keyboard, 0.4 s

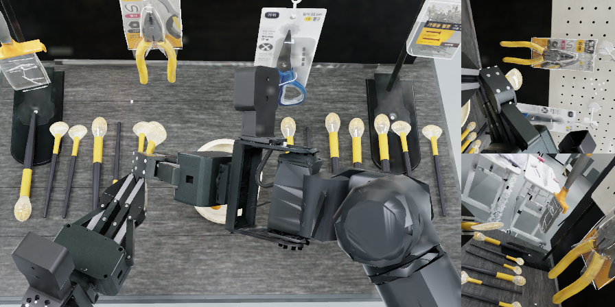R -82 667 337, -79 46 39, 60 69 40, 7. L -100 680 306, 42 6 91, 91 -5 -41, 8. Camera 875, 2 88 47, 100 -3 0

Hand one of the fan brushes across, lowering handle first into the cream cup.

R> r1 x7 L> s1 z12
